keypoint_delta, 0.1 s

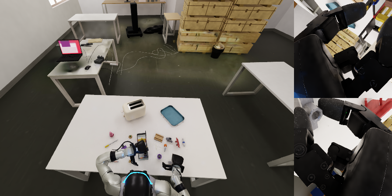R 210 1065 251, 1 100 0, 11 0 99, 18, tips 6 73 129, 4 99 126, -40 44 61. L -44 958 315, -3 96 27, -99 0 -13, 29, tips -3 -67 131, -3 -102 133, -41 -42 56. Camera 1088, 0 74 67, 100 0 0

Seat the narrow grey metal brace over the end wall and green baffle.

R499499500502500517498500482 L500500500493500499508500501t500500500i500500500
